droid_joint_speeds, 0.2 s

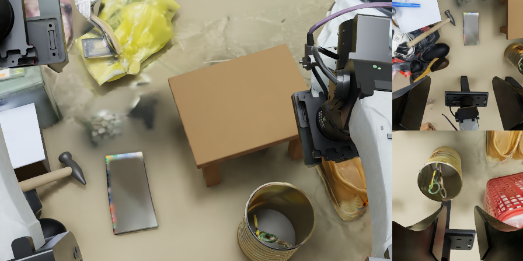R joints -12 68 53 -57 -4 -15, 211 -194 320, 31 1 -95, 6 -100 1, 39. L joints 12 86 111 -87 6 9, 278 198 511, 47 -1 -88, 3 -100 2, 87. Camera -92 26 996, 47 -5 -88, -10 -99 0

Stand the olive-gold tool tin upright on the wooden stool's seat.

[-0.03, -0.01, -0.42, 0.29, 0.02, -0.06, 0.56, 0.00, 0.00, 0.00, 0.00, 0.00, 0.00, 0.00]
